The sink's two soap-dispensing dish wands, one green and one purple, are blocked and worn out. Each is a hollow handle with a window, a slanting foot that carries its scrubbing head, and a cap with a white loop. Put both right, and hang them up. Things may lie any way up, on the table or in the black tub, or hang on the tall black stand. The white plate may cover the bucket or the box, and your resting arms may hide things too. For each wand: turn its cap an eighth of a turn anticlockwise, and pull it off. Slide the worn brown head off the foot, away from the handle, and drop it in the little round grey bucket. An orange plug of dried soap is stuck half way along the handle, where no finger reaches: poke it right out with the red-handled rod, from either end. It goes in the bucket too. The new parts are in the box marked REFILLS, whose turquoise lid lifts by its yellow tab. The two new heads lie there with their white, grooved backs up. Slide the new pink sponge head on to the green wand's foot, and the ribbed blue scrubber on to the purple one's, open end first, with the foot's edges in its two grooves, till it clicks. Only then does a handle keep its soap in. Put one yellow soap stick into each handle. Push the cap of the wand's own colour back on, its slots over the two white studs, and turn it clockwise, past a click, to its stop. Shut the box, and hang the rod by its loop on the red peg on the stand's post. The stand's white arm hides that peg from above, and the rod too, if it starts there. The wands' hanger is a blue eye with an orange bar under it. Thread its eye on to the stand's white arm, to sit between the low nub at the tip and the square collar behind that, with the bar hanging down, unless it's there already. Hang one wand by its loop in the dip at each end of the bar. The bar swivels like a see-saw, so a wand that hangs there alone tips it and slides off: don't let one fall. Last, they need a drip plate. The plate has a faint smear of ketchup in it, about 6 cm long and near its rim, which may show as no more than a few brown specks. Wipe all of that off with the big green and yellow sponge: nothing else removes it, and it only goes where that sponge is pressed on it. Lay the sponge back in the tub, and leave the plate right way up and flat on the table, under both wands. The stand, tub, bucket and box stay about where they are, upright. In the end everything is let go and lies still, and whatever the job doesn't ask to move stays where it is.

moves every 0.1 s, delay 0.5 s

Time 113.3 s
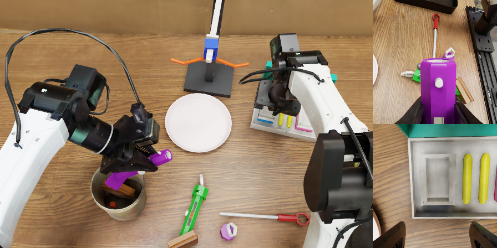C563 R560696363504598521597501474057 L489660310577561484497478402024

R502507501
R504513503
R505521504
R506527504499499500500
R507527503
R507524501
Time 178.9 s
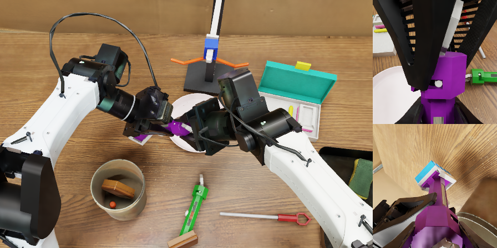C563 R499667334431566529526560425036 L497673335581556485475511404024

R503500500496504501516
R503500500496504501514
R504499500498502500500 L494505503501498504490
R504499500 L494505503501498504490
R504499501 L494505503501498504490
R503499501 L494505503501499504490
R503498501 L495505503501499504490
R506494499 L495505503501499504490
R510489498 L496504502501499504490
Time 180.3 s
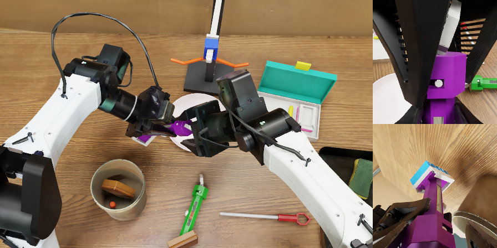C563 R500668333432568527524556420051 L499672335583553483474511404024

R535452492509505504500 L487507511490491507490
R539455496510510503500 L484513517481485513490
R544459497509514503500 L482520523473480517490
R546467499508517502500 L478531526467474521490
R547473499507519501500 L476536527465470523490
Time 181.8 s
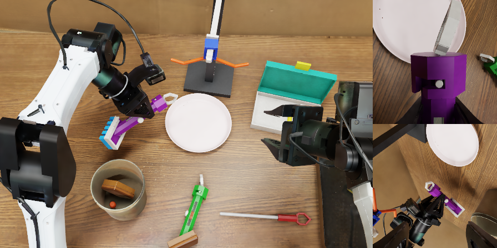C563 R542648326448567553490557418051 L482685353554583489547459422024

R503498498 L483532509489450524490
R502499498 L485531505492449523490
L490531495493449522490
L492531486495448521490
L498521477500448521490
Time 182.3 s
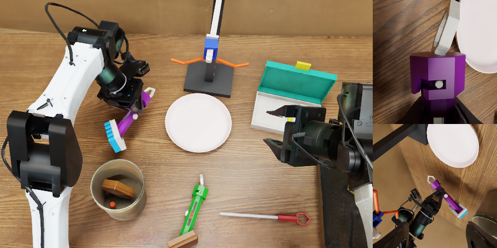C563 R543647326449567554489557419051 L473694359532594493590467472024

L504509471504448520490
L517494456508452518490
L528488445511456515490
L531490442509467512490
L530494448507475509490
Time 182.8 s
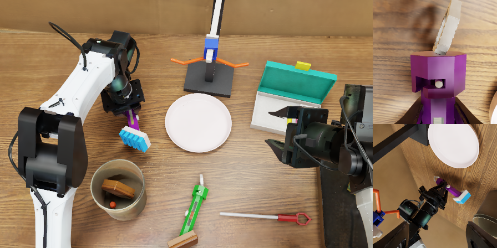C563 R543647326450567555488557419051 L469706361509600500594491533024

L516511469505484507490
L503524485503489505490
L495527493501494505490
L493525493499497506490
L494524493498499506490
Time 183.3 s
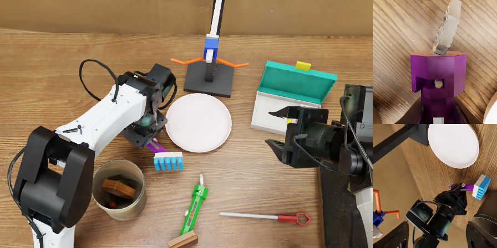C563 R543647326450567555488557419051 L480704341489599508568502573024

L494526493497500506490
L494523492497500506490
L494520491496501506490
L494516492497501506490
L494515492497501506490
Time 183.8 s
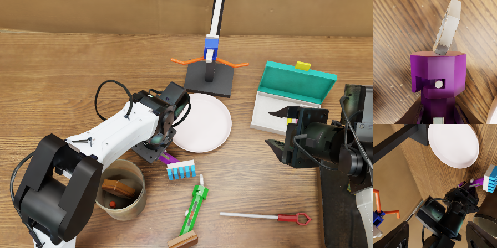C563 R543647326450567555488557419051 L484708337488599512559497581024

L494515492497501506527
L494515492497501506527
L495512494497501505521
L497508496498501504500
L499504497
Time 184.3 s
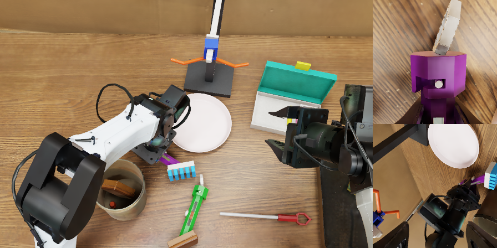C563 R543647326450567555488557419051 L484711337488599512558497581024

L501502498
L501501498
hold
hold
hold
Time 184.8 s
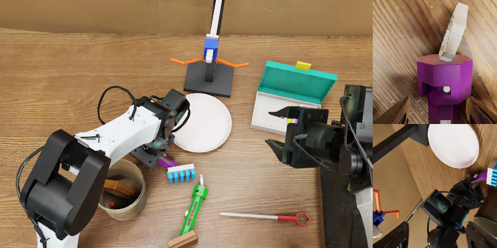C563 R543647326450567555488557419051 L482714336484598510558501581050

L502491499
L504482498
L507467498
L513452503503500497500
L528445507505509495500
L542443509506517493500
L554453504505530491500
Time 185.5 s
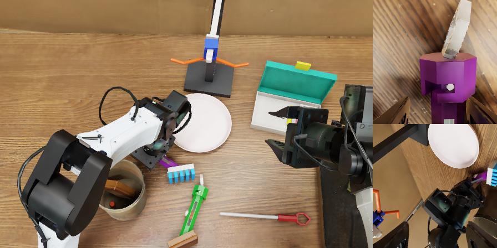C563 R543647326450567555488557419051 L481714335482598509559504581050

L558465496503539491500
L551474482500545493500
L546475475499548493500
L537474465500550493505
L529473456501550493505
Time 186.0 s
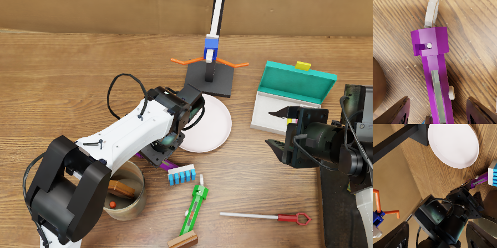C563 R543647326450567555488557419051 L489702333481598508567507574050

L518475443500550494500
L511477437500550494500
L505492446500542494500
L504505458501534494500
L503515478500521496500
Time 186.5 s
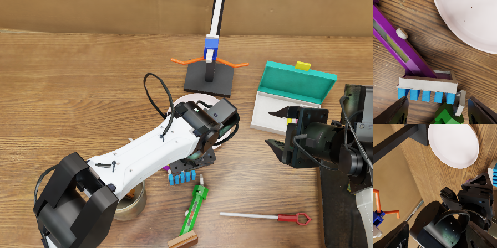C563 R543647326450567555488557419051 L506697322492599514596504527053

L502517490499512498500
L504506498500506497500
L504501499499504497500
L503498499499503498500
L504497499499503498500
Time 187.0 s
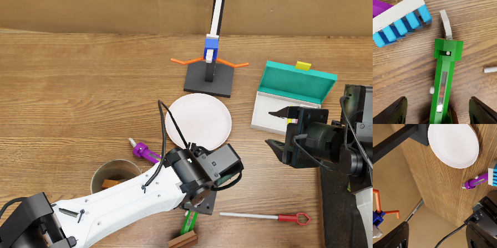C563 R543647326450567555488557419051 L508696301504599515597500474054

L503497499499502498500
L503497499499502497500
L503497499499502498500
L502497499
L501497500
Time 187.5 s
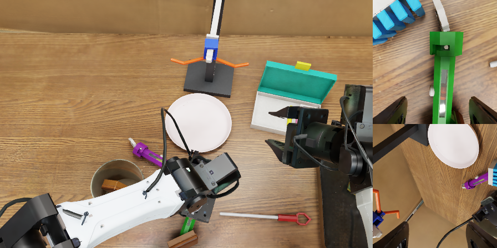C563 R543647326450567555488557419051 L508700300506599515595499468054

L501497501
L501497501
L501497501
L501497501
L501497501
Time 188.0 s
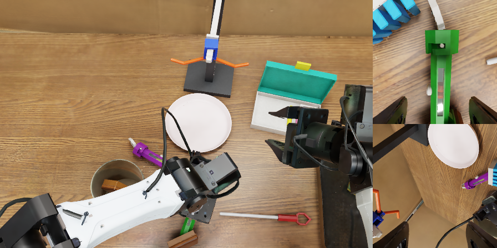C563 R543647326450567555488557419051 L508700299507599513594498466054

L501497501
L501497501
L501497501
L501497501
L501498501
L501498501
L501498501
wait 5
L500506503
L501512506501499499500
L502519506
L497527505500500501500
L492533502498500503500
L489536501497500505500
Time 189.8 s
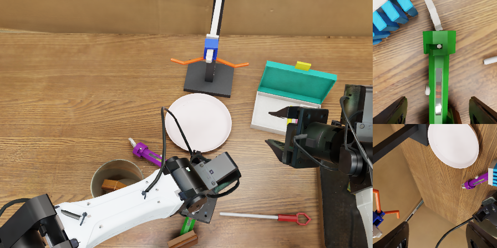C563 R543647326450567555488557419051 L509699299508599514594497466054

L489534499497500505500
L490531498497500505500
L489526498496500506500
L489525498496500506500
L489525499497500505500
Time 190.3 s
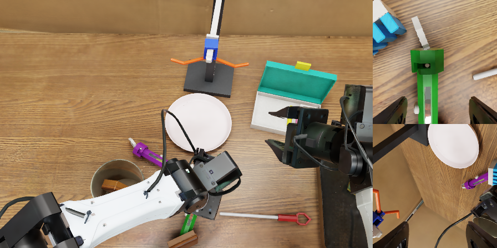C563 R543647326450567555488557419051 L513702302515597518594492466054

L491524499497500504500
L489525498497500505500
L488527497497500505500
L488525497497500505500
L487523496496500505500
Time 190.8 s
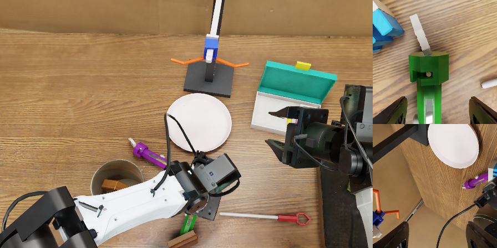C563 R543647326450567555488557419051 L513707303514597517594493466054

L488520497496500505500
L488519496497500505500
L489518496497500505500
L489518496497500505500
L490515497497500504500
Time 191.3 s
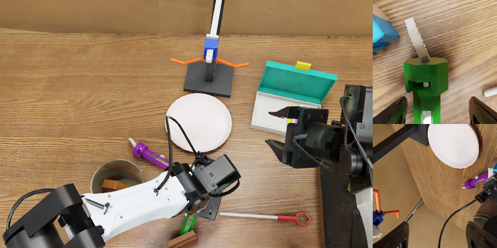C563 R543647326450567555488557419051 L514710304515597518594492466054

L494508498498500502460
L498503499500500501460
L500501499500500500467
L500501499500500500477
L500501499500500500477
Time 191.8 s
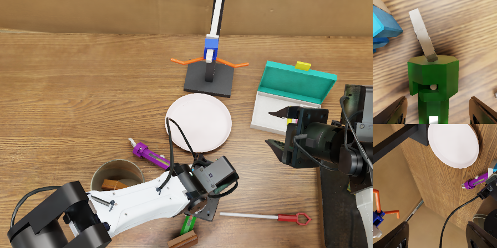C563 R543647326450567555488557419051 L512713303512598516594495466054

L500501499500500500477
L500501499
hold
hold
hold
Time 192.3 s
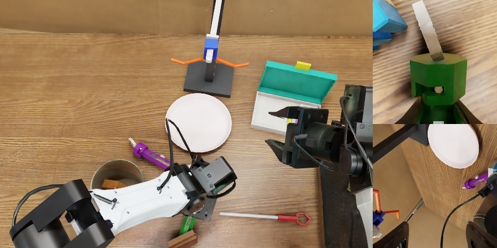C563 R543647326450567555488557419051 L511714303510598515594495466024

L499491499
L499481499
L500462500
L503443503500499498490
L508429510495491489490
L508424513489482483490
L501436513482474479490
L501448510477470477490
R491501499500497493500 L502457509474468475490
R483503497500494487500 L504459510472467474490
R472504497503489475509 L506462514472467473490
